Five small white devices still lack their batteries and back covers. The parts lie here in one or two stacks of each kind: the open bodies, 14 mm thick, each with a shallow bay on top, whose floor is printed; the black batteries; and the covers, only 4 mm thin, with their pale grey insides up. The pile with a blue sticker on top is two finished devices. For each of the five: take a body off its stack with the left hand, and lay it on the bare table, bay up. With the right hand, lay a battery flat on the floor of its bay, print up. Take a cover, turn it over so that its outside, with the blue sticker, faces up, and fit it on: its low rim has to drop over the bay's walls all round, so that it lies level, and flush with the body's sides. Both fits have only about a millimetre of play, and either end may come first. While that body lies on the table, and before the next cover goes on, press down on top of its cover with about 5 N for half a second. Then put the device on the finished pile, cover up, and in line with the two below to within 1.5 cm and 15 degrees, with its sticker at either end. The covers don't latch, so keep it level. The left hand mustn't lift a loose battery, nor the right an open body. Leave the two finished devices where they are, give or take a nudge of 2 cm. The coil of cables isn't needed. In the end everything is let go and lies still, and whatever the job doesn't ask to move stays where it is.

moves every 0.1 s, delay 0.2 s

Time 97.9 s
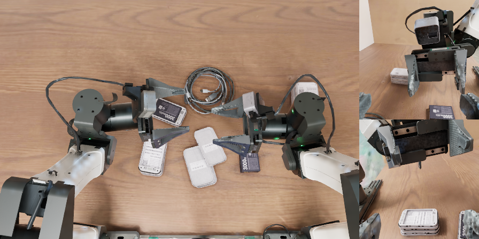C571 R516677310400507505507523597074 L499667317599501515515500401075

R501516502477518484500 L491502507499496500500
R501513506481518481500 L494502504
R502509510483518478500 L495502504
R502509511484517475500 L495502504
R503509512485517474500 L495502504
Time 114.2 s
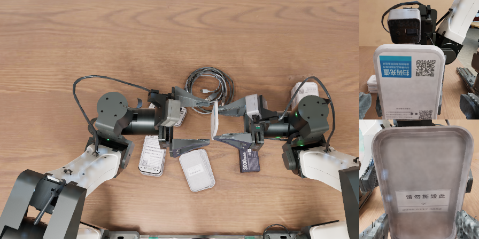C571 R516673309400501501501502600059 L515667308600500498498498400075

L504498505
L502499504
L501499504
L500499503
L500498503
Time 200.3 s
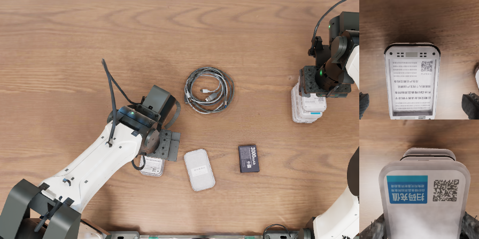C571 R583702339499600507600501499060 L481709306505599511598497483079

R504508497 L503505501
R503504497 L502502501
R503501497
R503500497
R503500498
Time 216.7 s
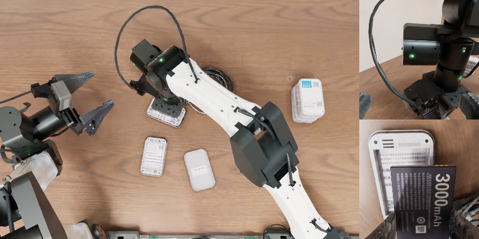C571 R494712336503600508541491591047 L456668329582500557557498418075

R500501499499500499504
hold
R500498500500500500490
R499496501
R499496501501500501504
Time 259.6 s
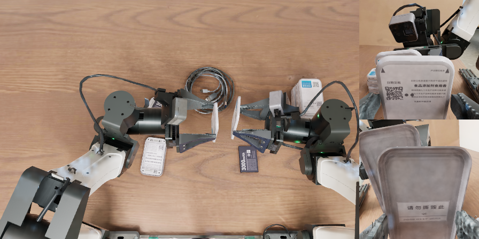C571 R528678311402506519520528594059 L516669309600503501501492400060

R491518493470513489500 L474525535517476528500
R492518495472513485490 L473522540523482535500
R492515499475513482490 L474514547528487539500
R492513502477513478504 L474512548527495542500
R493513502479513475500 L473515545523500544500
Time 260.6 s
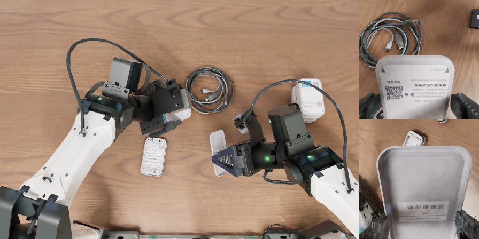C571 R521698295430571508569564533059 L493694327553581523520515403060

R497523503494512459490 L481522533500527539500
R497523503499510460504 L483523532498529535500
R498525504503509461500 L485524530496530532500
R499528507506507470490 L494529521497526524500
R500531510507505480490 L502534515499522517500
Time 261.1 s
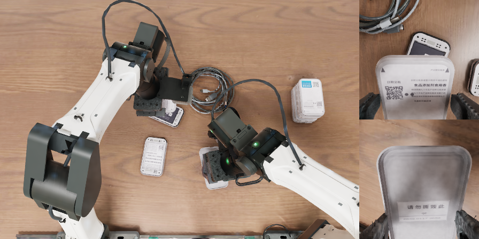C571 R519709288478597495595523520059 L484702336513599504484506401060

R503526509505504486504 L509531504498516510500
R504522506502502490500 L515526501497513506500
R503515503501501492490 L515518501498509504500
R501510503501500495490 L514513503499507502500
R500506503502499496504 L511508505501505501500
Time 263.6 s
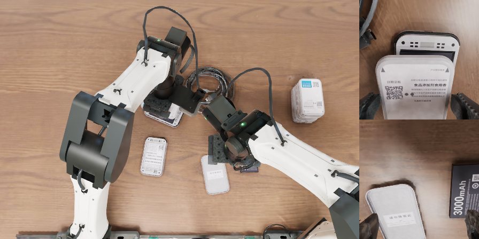C571 R533709304496600504600504491077 L487714337498600497462496408060

R519484540498462495500
R512490531497455495500
R510490529497454497500
R509490525497456498500
R508491523497459498500
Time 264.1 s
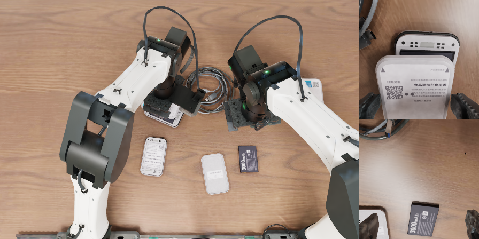C571 R540701322499600502596501527077 L487714337498600497462496408060

R506493518497466499500
R505494514497471500500
R505496507498481500500
R504497502498488500500
R504498499498494501500
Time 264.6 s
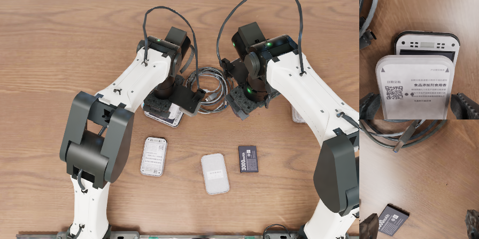C571 R541699331501600499578500562077 L487714337498600497462496408060

R503498499499497501500
R503499499
R504499498
R503499498
R502499498
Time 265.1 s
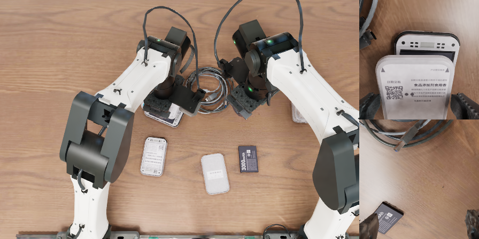C571 R542699331501600499575500566077 L487714337498600497462496408060

hold
hold
hold
hold
hold
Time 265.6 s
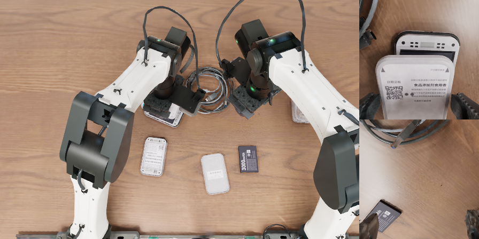C571 R543699331501600498575501566077 L487714337498600497462496408060

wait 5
L503505496499502501500
L507511493497504502500
L507513491496504502500
L505513492496503502500
L501507495498502502500
L499504497
L498502498
L498502498
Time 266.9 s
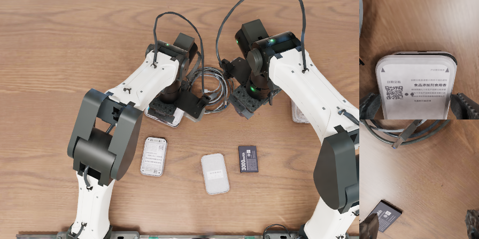C571 R543699331501600498575501566077 L490718335496600493459492409060

L498502498
L498502498
L498502498
L498502498
L498502498
L499502498
L499501499
hold
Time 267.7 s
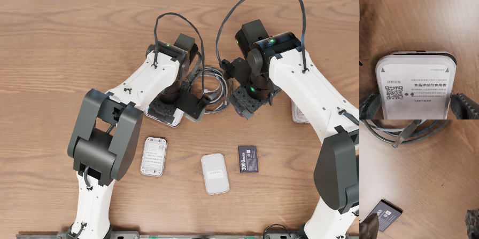C571 R543699331501600498575501566077 L490719335495600493458492410060

hold
L499500498499500500500
L499500497498500500500
L499500497
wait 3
L500499500499499500514
L500499500499499500507
hold
L501498501
L501497502
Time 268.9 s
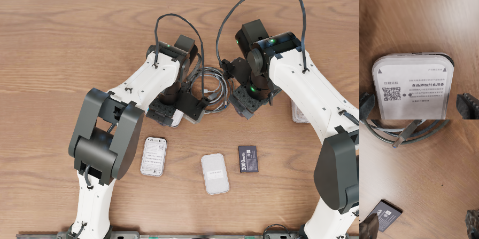C571 R543699331501600498575501566077 L489720334494599492458490410067

L501497502
L502497502
L502497502
L501498502
L500498499500500500500
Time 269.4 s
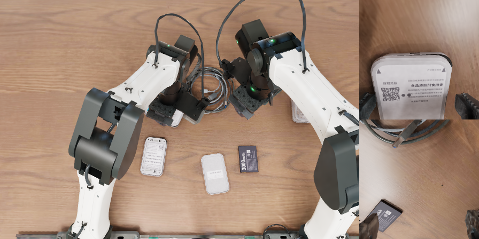C571 R543699331501600498575501566077 L489719334494599492458490410067

L499498496499500500500
L498498495498500501500
L497498494498500501500
L498498497
L499498498
L499498499
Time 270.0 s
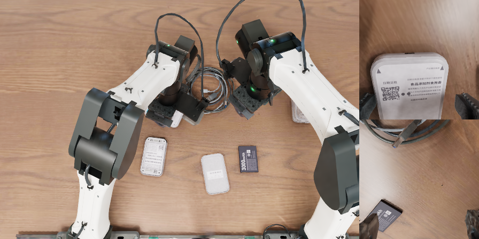C571 R543699331501600498575501566077 L489719333493599489458487410067

L499498499
L499498499
L500498499
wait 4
L501491502502500499511
L502483504504500498511
L503474507507500496506
L505465510511500495500
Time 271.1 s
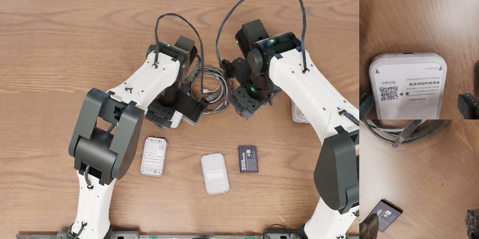C571 R543699331501600498575501566077 L488719332493599488458486410077

L503473511512500494500
L499487511512500494500
L495504507510501495500
L490513503508501496500
L490511501504501498460
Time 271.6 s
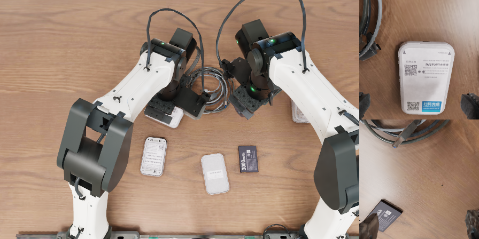C571 R543699331501600498575501566077 L490712336500600503457502410077

L492506499502501499460
L496503500501501499473
L496504499500500500492
L496507499499500500500
L495512497498500501500
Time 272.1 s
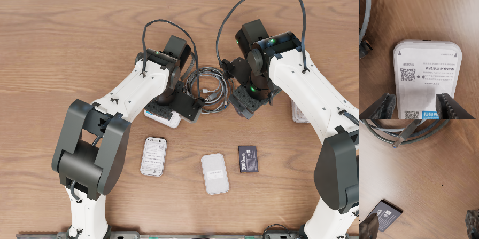C571 R543699331501600498575501566077 L488715336501600505457505410031

L494519496496500502500
L494526494494500503500
L494525495494500502500
L494519496496500502500
L495514497
L495514497
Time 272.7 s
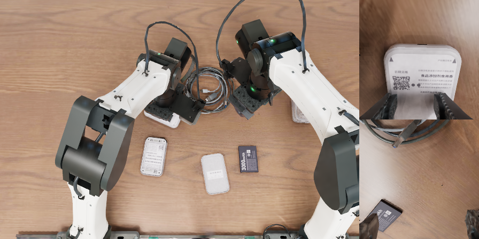C571 R543699331501600498575501566077 L488718335500600502457502410031

L495514497
L495514497
L495514497
L495513497497500501500
L495513496497500501500
L495513496497500502500
L495513496497500502500
L495513496498500502500
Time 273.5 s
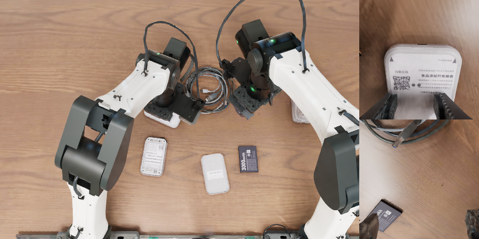C571 R543699331501600498575501566077 L488719335501600502457502410030

L495513496498500502500
L495513496497500502500
L495513496497500502500
L497499500501500501500
L498485503505500499500
L499478505507500498500
L500470506509500497500
L494464504508491497500
L489459502507482497500
L481465498506470497500
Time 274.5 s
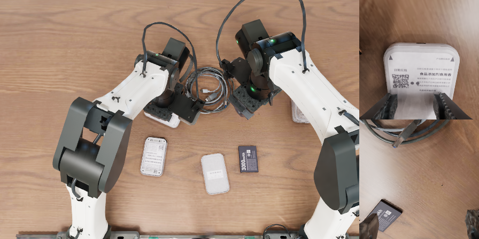C571 R543699331501600498575501566077 L488716335502600504457505410030

L476474493504461496500
L473480489503455496540
L473481489502453496540
L475479491504452496529
L475479493504451496510
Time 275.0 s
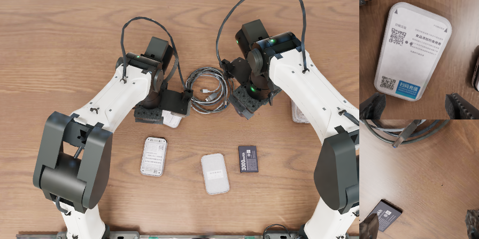C571 R543699331501600498575501566077 L478711331502600505498505400069

L475480493505450496505
L474481493505450496500
L474481492505450496500
L473481493505450496500
L474482493505451497500
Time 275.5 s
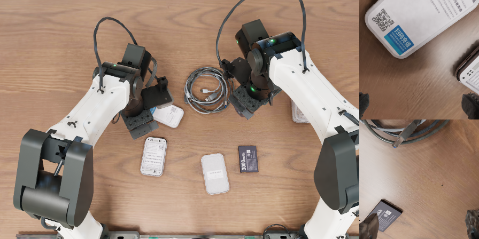C571 R543699331501600498575501566077 L468709325501600506554504416079

L474483493505451497500
R482500502501496501500 L474483492505451497500
R464501503503493502500 L472483492505451497500
R442502506505489503500 L472484492505451497500
R425503509506486504500 L472484491504451497500
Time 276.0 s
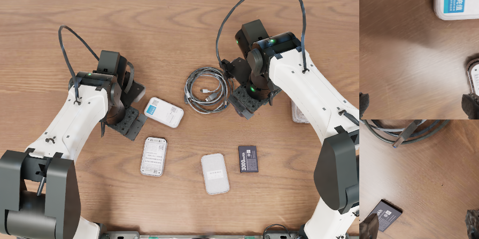C571 R541698330501600498574501568077 L457707321501600507592502461079

R419507513505486505500 L473485490504452497500
R420512512504486505500 L474485489504453497500
R420512511504486506500 L478486490504458497500
R419511510504486506500 L480486491504462498500
R421513509504486506500 L488488494503474499500
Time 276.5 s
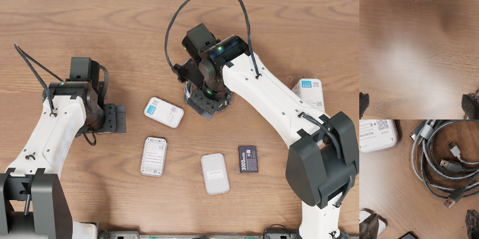C571 R511698333494600506558498582077 L447706317500600509598499518079

R425516507503487506500 L494488497503484500500
R448528504501491503500 L498489498503491500500
R468538501499494502500 L498489498503494501500
R484539500498497499500 L498489498503496501500
R493538497496497497500 L498489498503497501500
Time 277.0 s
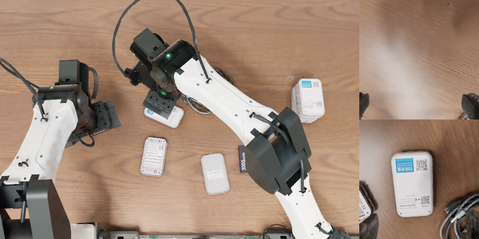C571 R486702336485598511546497589077 L445705316500600509593497537079

R497535495495498496500 L498491499503498501500
R497532495495498496500 L498496499
R497526496496498497500 L498499499
R496523496497498498500
R496520497497498498500
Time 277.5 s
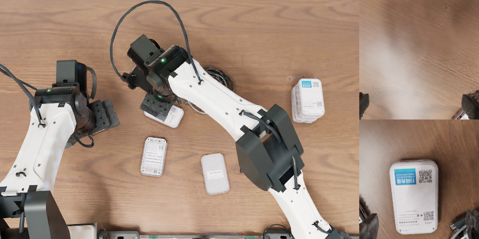C571 R486708336487599510546498589077 L445702316500599512592496539079

R496520497497498498500
R496519497498498498500
R496519497498498498500
R496516497498498499500
R496510497
R497504497
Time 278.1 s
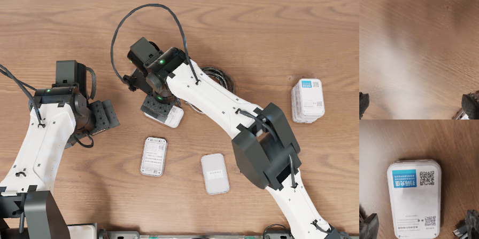C571 R486712336488599508545498589077 L444703316499599512592496539079

R498501499
R499500499
hold
hold
R502509499498500498500
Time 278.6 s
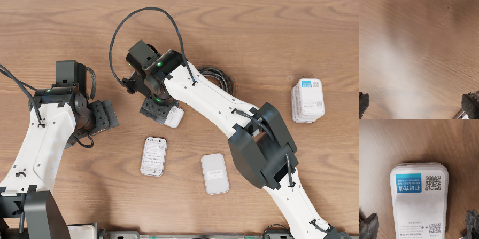C571 R485713336488599507544499590077 L444703316499599512592496540079

R503518498497499497500
R504523497496499496500
R504522497496499496500
R503514498498500497500
R502508499
R501503500
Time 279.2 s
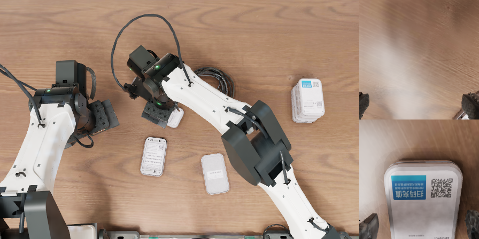C571 R486720334492600502543501590077 L444703316499599512592496540079

R501502500
hold
hold
R501501500500500499476
R501501500500500499476
R501501500500500499488
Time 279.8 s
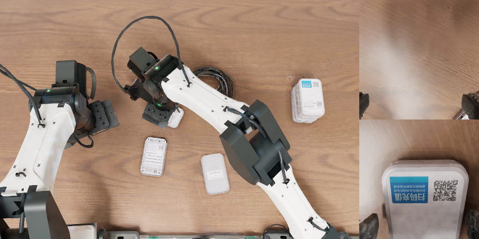C571 R486721334492600502543501590065 L444702316499599512592496540079

R501501500500500500494
R501501501500500500494
R501501500500500499494
R499492502501500501504
R498482504503500503500
R496471505505500505500
R495460506506500506500
R514455507506506506500
R532449508506512505500
R552446510506520505500
R566448517506527505500
